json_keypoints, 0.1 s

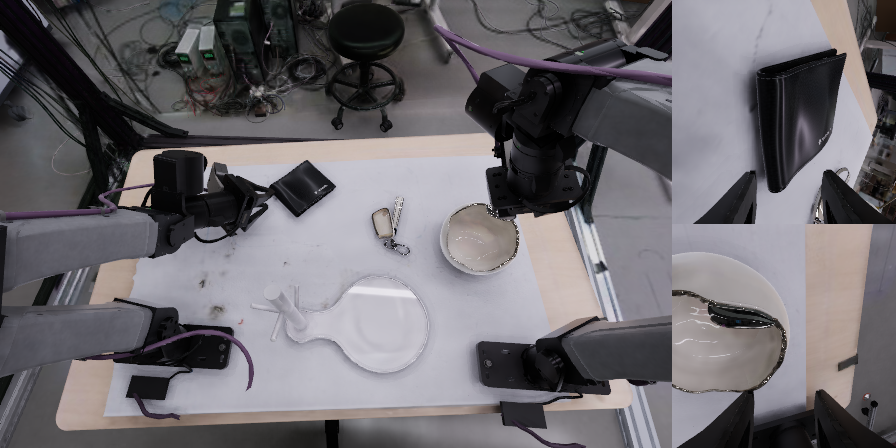R 214 -255 164, -1 -33 -94, 2 -94 33, 32. L 280 186 55, 55 -55 -63, 46 -43 78, 32. Camera -35 7 616, 43 5 -90, 6 -100 -3
{"right": {"points": [215.5, -215.1, 276.7, 213.7, -230.8, 155.0, 214.8, -279.4, 172.1]}, "left": {"points": [214.6, 252.4, 130.0, 292.4, 174.9, 75.1, 268.6, 197.5, 34.4]}}

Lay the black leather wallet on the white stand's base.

{"right": {"points": [215.5, -215.0, 277.1, 213.6, -230.1, 155.2, 214.7, -279.4, 172.5]}, "left": {"points": [215.0, 251.7, 127.0, 292.7, 174.1, 72.0, 269.0, 196.7, 31.4]}}
